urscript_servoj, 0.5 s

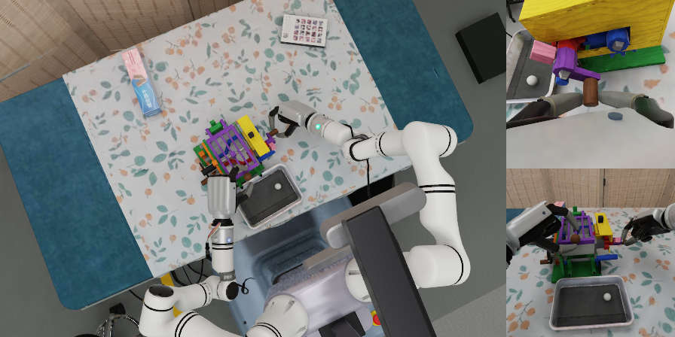R joints 67 -78 2 -84 -27 28 10, 451 -95 83, -25 74 -63, 96 11 -26, 14, tips -11 78 128, -9 117 135, -17 87 81, -34 86 77, -53 91 74. L joints -42 -102 3 -94 72 90 9, 358 40 172, 18 -83 -52, 90 -8 43, 35, tips -5 66 135, -4 124 142, 7 85 85, 25 87 81, 44 93 78. Camera 255 77 1385, 10 -5 -99, -44 -90 0
servoj([1.1745, -1.3605, 0.0369, -1.4672, -0.4704, 0.4814, 0.1728]) # right
rq_move(219) # right
set_thumb([-0.011, 0.078, 0.128]) # right
set_index([-0.009, 0.117, 0.135]) # right
set_middle([-0.017, 0.087, 0.081]) # right
set_ring([-0.034, 0.086, 0.077]) # right
set_little([-0.053, 0.091, 0.074]) # right
servoj([-0.7311, -1.7789, 0.0480, -1.6458, 1.2625, 1.5710, 0.1610]) # left
rq_move(165) # left
set_thumb([-0.005, 0.066, 0.135]) # left
set_index([-0.004, 0.124, 0.142]) # left
set_middle([0.007, 0.085, 0.085]) # left
set_ring([0.025, 0.087, 0.081]) # left
set_little([0.044, 0.093, 0.078]) # left

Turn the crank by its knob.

servoj([1.1379, -1.3683, 0.0152, -1.5493, -0.4821, 0.5756, 0.1470]) # right
rq_move(255) # right
set_thumb([-0.011, 0.077, 0.128]) # right
set_index([-0.009, 0.117, 0.134]) # right
set_middle([-0.017, 0.087, 0.082]) # right
rq_move(153) # left
